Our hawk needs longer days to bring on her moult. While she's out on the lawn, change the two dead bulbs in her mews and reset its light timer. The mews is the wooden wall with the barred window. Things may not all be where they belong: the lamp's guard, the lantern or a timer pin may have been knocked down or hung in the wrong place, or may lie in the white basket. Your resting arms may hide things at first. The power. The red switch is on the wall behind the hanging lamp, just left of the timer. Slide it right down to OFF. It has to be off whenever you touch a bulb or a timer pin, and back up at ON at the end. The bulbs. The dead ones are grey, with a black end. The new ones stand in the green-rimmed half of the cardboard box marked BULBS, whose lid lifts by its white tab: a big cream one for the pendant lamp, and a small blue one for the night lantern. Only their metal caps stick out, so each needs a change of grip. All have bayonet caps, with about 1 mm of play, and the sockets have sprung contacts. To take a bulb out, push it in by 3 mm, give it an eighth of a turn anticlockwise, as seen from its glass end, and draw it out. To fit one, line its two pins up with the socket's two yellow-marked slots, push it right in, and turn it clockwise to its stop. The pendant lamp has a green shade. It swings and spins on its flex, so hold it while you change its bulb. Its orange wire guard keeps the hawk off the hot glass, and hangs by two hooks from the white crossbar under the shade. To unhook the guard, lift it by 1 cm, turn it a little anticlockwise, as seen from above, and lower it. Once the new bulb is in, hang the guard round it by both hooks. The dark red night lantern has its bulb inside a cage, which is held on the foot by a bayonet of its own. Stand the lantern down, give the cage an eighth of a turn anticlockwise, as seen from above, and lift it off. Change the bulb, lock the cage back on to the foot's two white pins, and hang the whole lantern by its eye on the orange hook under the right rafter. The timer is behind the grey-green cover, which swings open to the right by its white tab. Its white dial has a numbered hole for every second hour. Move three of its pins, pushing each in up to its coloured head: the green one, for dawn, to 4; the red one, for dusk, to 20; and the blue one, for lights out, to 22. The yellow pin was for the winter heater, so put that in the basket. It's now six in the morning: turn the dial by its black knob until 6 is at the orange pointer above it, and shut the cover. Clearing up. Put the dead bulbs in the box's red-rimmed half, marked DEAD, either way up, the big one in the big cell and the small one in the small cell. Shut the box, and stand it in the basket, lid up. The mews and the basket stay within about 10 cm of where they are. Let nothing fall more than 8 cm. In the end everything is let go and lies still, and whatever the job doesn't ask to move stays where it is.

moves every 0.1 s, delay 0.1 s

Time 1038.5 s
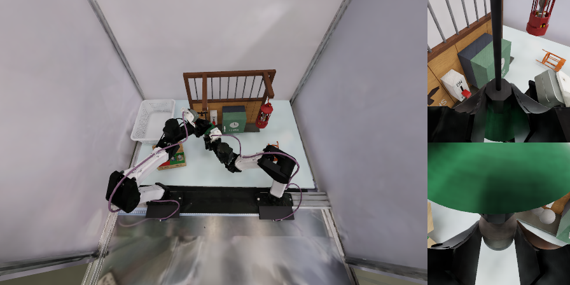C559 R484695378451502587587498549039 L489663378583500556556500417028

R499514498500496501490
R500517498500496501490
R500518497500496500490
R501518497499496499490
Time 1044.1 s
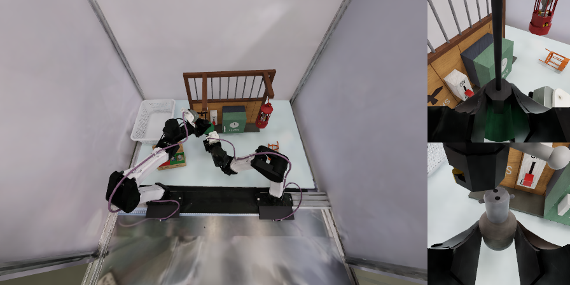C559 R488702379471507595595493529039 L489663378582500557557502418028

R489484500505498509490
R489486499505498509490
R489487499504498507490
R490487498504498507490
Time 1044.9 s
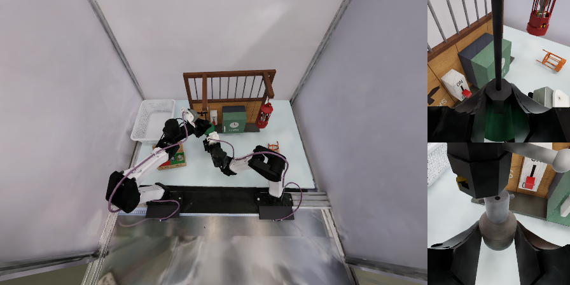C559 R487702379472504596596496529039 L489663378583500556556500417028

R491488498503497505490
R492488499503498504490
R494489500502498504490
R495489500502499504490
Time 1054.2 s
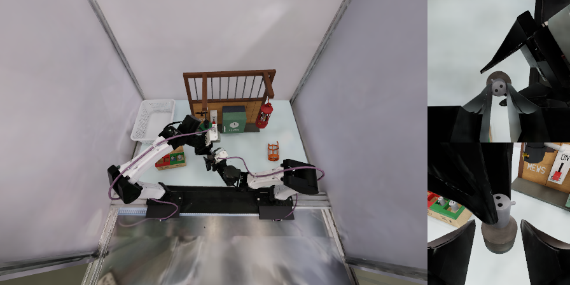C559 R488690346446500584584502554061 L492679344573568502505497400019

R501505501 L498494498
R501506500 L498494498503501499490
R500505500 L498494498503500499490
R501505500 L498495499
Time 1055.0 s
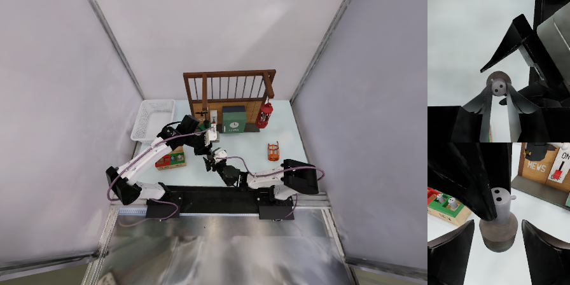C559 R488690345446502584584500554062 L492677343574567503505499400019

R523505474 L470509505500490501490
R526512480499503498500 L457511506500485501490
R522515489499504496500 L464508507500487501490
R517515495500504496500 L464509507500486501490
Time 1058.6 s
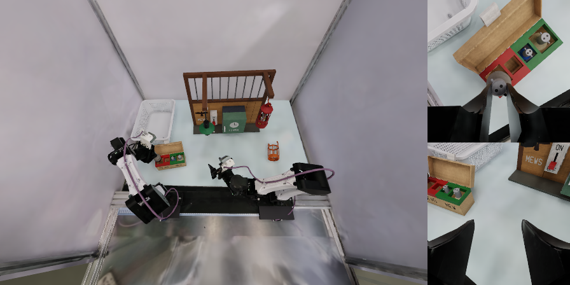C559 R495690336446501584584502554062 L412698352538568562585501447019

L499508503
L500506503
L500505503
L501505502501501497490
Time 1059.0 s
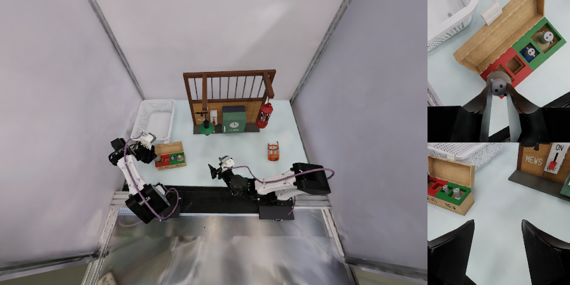C559 R495690336446501584584502554062 L411699353537568563585502447019

L501505502500501497490
L501505501
L501503501
hold
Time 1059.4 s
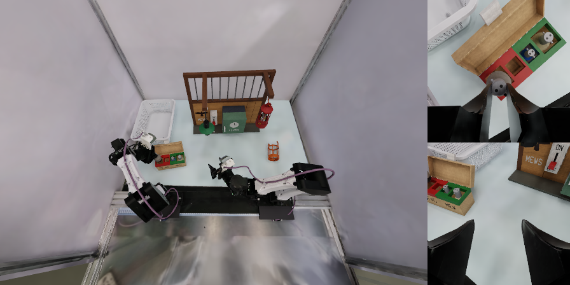C559 R495690336446501584584502554062 L412700353539568562584500446019

hold
hold
hold
hold
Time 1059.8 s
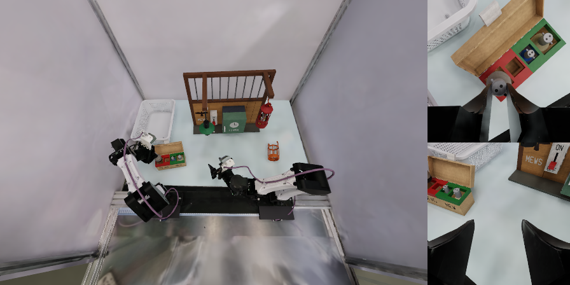C559 R495690336446501584584502554062 L412700353540567563584500446019

L500503499
L500507499
L500510499
L500510499
L499509500
L499508501
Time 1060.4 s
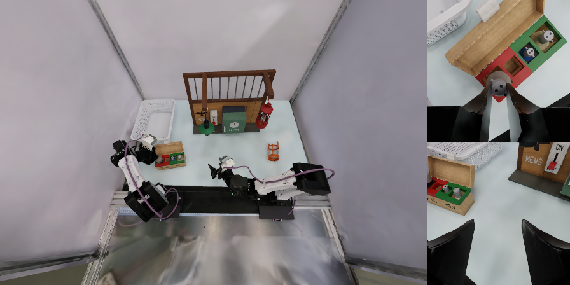C559 R495690336446502584584502554062 L412704352541567562584499446019

L499506501
L499507500500500501490
L499506500
L499506500
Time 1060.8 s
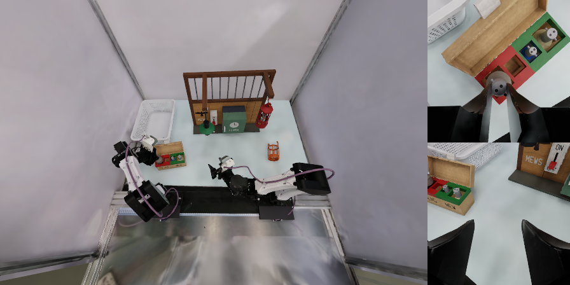C559 R495690336446502584584502554062 L412706353540567562584499446019

L499504500
L499502500
hold
hold
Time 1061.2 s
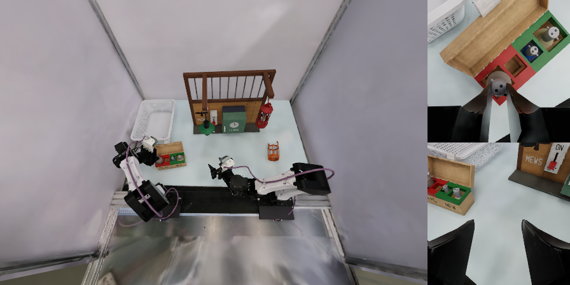C559 R495690336446502584584502554062 L412707353540567562584499446019

L499506500
L499512500
L499517500
L498519501
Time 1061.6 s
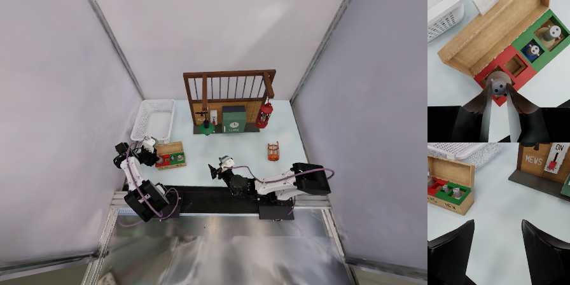C559 R495690336446502584584502554062 L412709352540567562584500446019

L498518501
L498516501
L498513501
L498508502
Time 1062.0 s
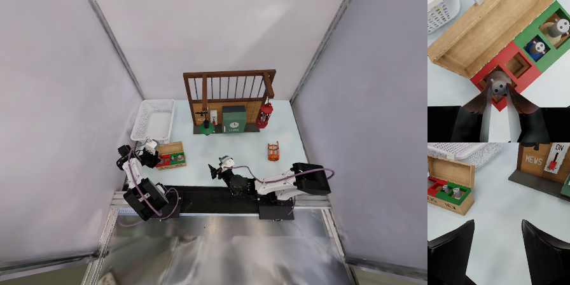C559 R495690336446502584584502554062 L412715352540567562584499446019

L498507502
L498507502
L498509501
L499510500
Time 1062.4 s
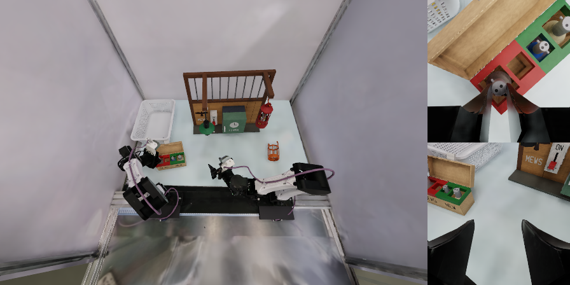C559 R495690336446502584584502554062 L412717353540567562584500446019

L499507500
L498504501
L498502501
L498501501
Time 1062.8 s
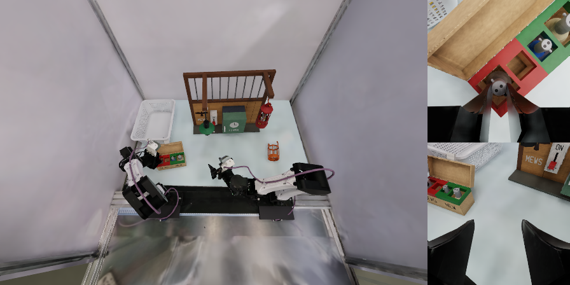C559 R495690336446502584584502554062 L412719353540567562584500446019

hold
hold
hold
hold
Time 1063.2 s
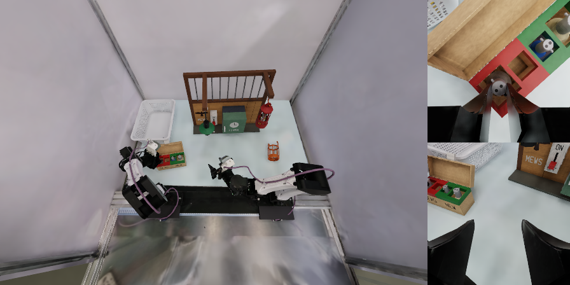C559 R495690336446502584584502554062 L412719353540567562584500446019

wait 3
L500499500
L500499500500500500514
L500499500500500500514
L500499500500500500513
hold
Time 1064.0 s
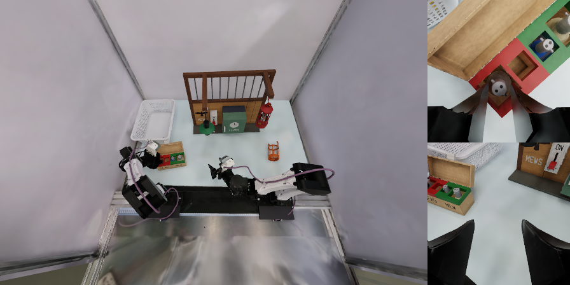C559 R495690336446502584584502554062 L412719353540567562584500446031

hold
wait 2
L501484500
L502470500
L516462503501494500506
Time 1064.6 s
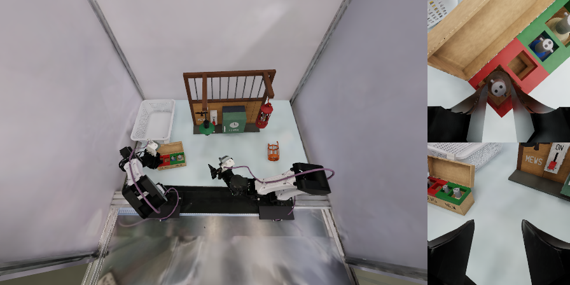C559 R495690336446502584584502554062 L412718353540567562584499446032

L531462506501488500507
L554474506499480498505
L564484508497472496500
L560496510495463494500
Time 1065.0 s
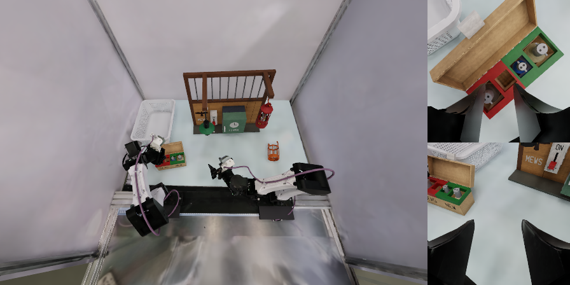C559 R495690336446502584584502554062 L424705354537565566585506447038

L550497516496456494500
L526506519498457495500
L507512520502461497500
L488507521506468497500
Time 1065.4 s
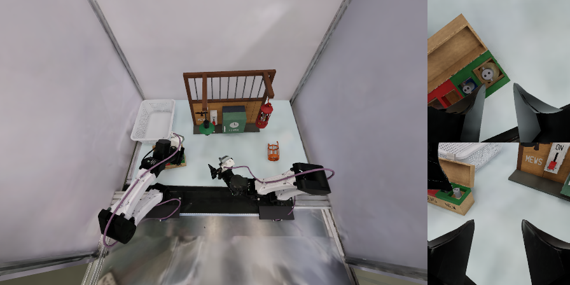C559 R495690336446502584584502554062 L445707353528571565592500460038

L487502516507477498500
L494495513508487498500
L498493511507492498500
L499495509506495499500
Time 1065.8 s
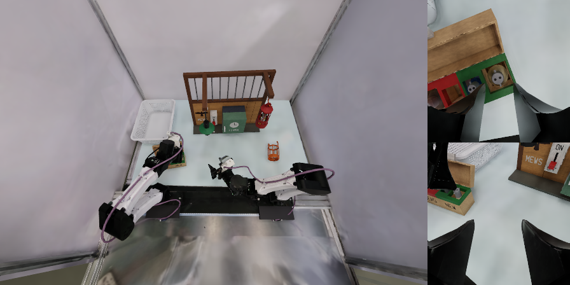C559 R495690336446502584584502554062 L442710356514570570598499481038

L499496507505496499500
L499497506504497500500
L500497504503498500500
L500498502
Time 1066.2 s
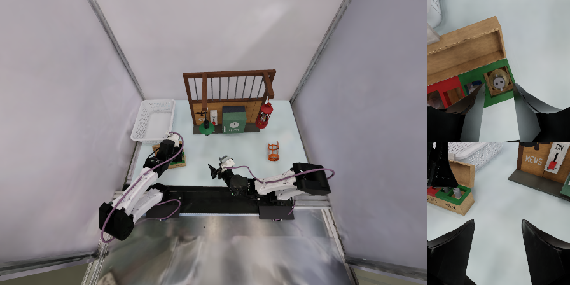C559 R495690336446502584584502554062 L442709358513568573599499484038

hold
hold
hold
hold
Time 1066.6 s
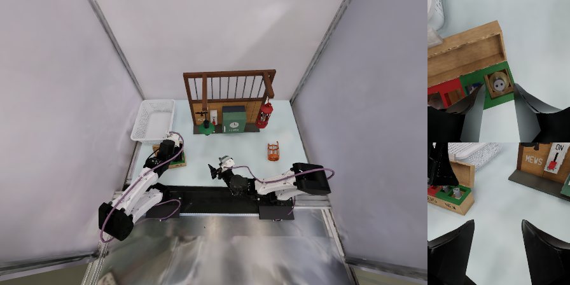C559 R495690336446502584584502554062 L442708358512566574599499484038

L500508499499497500500
L500514499499494500500
L500517499499493500500
L499515500500494500500
L498511503501495500500
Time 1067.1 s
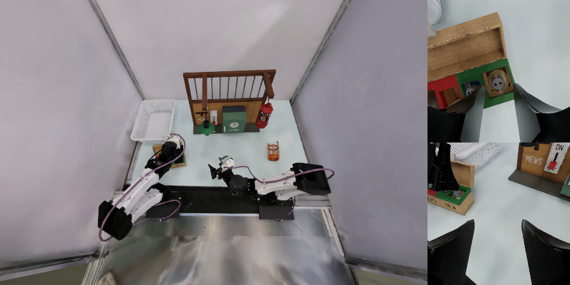C559 R495690336446502584584502554062 L442712357510567574599499488038

L499509503501497500500
L500506503
L501505503
L501506502
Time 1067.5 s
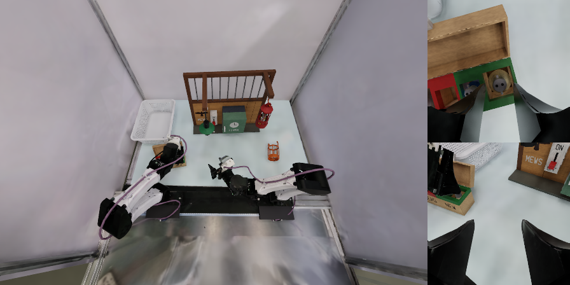C559 R495690336446502584584502554062 L441715357507567574600500491038

L500509501
L500509501
L500505501
L501502502
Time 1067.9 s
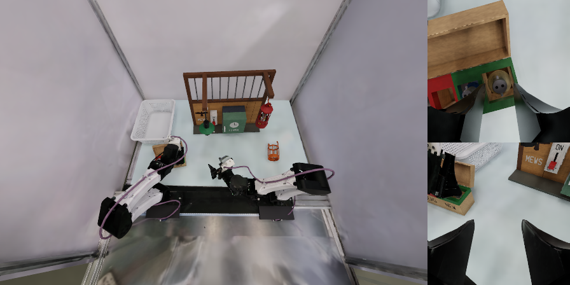C559 R495690336446502584584502554062 L441717357507567574600500491038

hold
hold
hold
hold
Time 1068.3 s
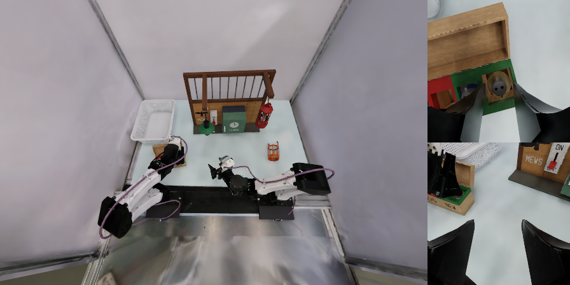C559 R495690336446502584584502554062 L442717358507566574600500491038

hold
hold
hold
L500500500500500500461
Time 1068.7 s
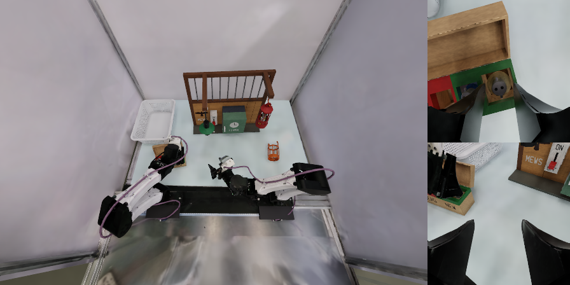C559 R495690336446502584584502554062 L442718358507567574600500491038

L500500500500500500461
L500500500500500500474
L500500500500500500481
L500500500500500500481
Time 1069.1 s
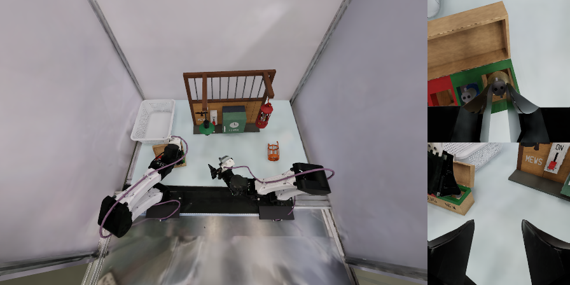C559 R495690336446502584584502554062 L442718358507567574600500491019

L500500500500500500481
L500492500
L500484500
L500476500
L500468500
L500457501
L499451499
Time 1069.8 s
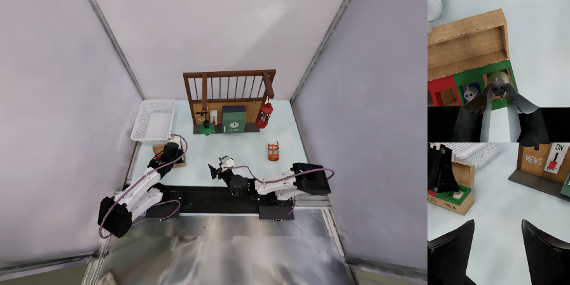C559 R495690336446502584584502554062 L442713358507567574600500491019

L498448497
L498447496
L498463495
L497480494
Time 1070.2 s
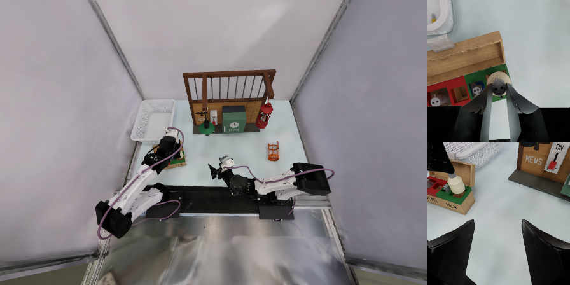C559 R495690336446502584584502554062 L442698359507565576600499491019

L496496493496500501490
L496500493496500502490
L498497496
L498496497
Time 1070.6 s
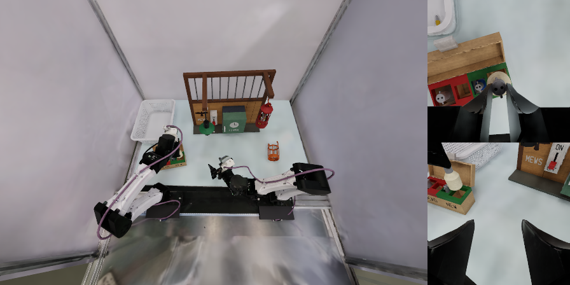C559 R495690336446502584584502554062 L442696358507566575600500491019

L499495498
L500494500
L500495500
L500497500
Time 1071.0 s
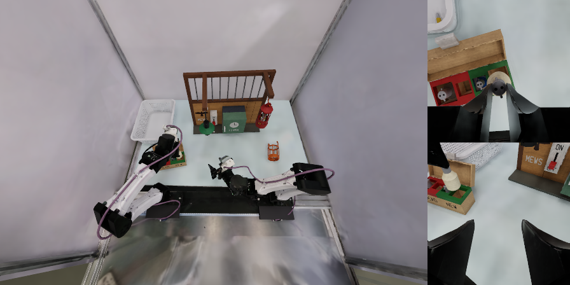C559 R495690336446502584584502554062 L441696358507567574600500491019

hold
hold
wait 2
L520490494501512499490
L540481488501525499490
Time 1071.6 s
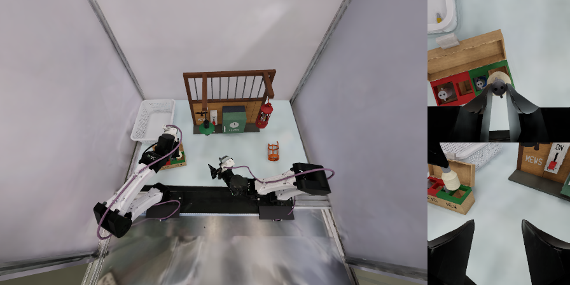C559 R495690336446502584584502554062 L442695358507567574600500491019

R498499498501487500507 L558472482501536499490
R497499496502474501507 L564470479501542500490
R493498497503466501506 L564475477499543502490
R488493498504464502500 L563479476499544503490
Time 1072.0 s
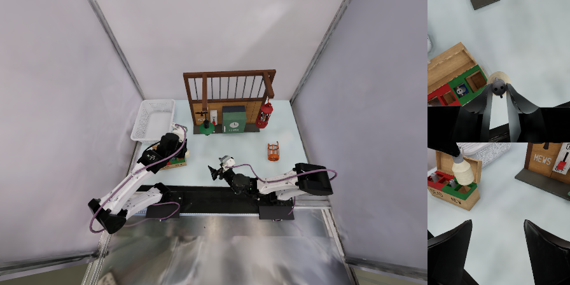C559 R495692336438502578578502562069 L458685353532563571592498461019

R472493500504470501500 L564480475498545503490
R462497501503477500500 L564478473499546502490
R467496499503485501500 L545485479500534502490
R475484499503490504500 L526492485500523501490
